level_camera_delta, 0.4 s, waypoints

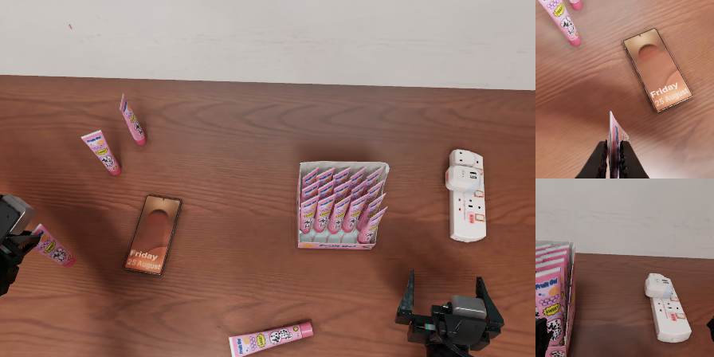R 270 682 157, 16 6 98, 98 -15 -15, 96. L -369 655 217, 34 77 55, 82 4 -57, 6. Camera 878, 0 90 44, 100 0 0

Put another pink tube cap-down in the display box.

R500500500500500500500 L666504509499515496494
